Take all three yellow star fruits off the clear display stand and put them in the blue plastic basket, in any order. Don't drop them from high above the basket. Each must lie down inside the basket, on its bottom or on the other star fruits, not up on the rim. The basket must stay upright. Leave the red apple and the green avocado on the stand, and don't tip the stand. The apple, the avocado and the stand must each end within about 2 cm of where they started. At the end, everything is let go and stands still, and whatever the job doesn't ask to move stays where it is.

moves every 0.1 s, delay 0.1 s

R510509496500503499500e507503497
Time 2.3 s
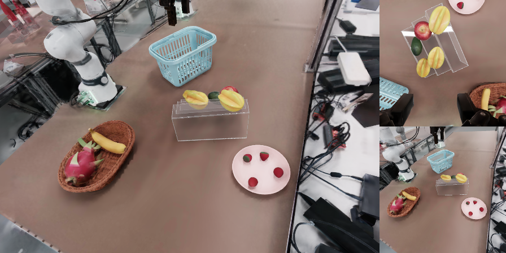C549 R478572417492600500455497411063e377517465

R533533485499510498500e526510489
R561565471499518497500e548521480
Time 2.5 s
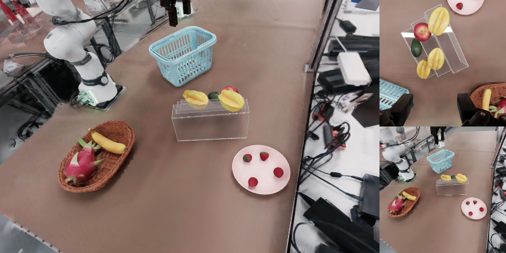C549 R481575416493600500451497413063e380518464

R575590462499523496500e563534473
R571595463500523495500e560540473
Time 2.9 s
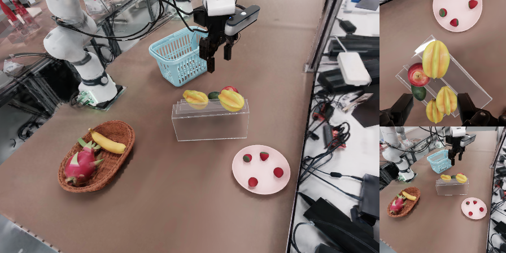C549 R508612402499600500426499433063e401531455

R511515494500505499500e509509495
R502496501
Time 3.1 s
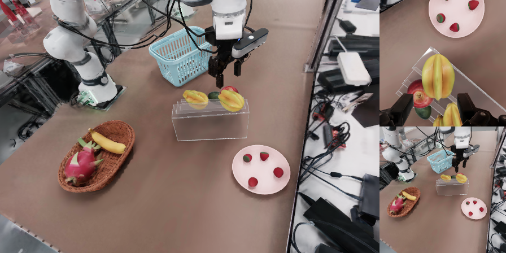C549 R513621399500600500421500438063e406536452

R499494501
hold
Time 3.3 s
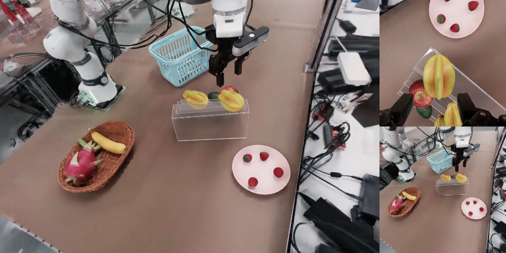C549 R514620399500600500421500439063e406536452

hold
hold
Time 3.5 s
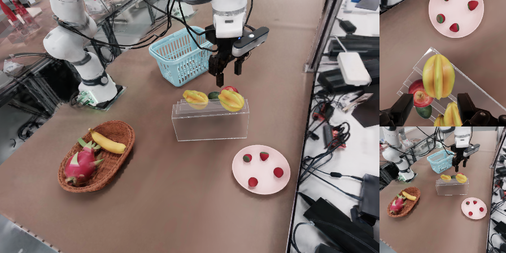C549 R513620399500600500421500439063e406536452

hold
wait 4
R503514496500499500471
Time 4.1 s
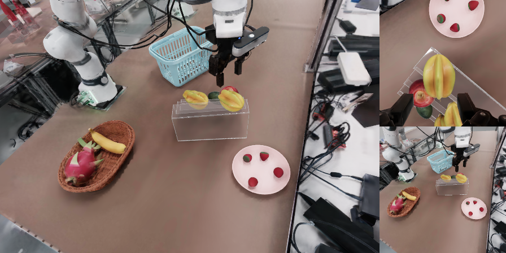C549 R514620399500600501421501439063e407536452

R505528492500498500471
R506534490500498500472
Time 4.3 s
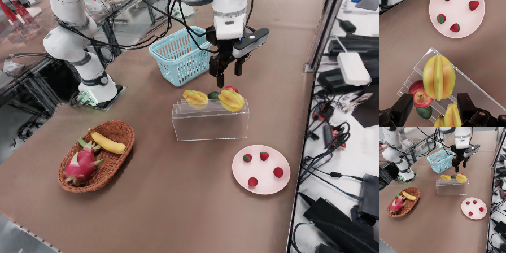C549 R514623398500600501421500438059e407537452

R504525495499499500480
R501514500500500500487
